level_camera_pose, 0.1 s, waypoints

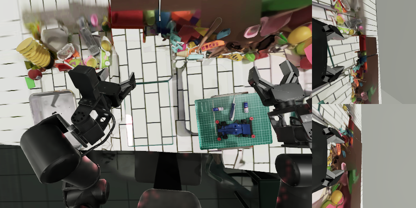R 302 468 102, -20 27 94, 98 7 19, 87. L -157 471 86, 19 65 74, 98 -9 -17, 86. Camera 684, -8 100 -4, 100 8 0
R576617275480527594598507519087 L461618271519565574598491483086

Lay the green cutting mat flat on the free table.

R582619271483528594598505517082 L466619266517564575598493483081
